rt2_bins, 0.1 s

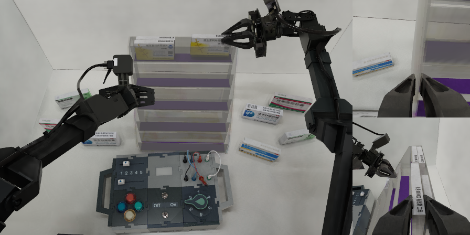R 563 -110 346, -2 98 -21, 100 1 -7, 12. L 468 154 209, 69 0 -73, 2 -100 1, 4. Camera 14 7 862, 49 2 -87, 3 -100 0

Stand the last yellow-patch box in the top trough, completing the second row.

0 128 128 128 128 128 128 230 128 128 128 128 128 128 255
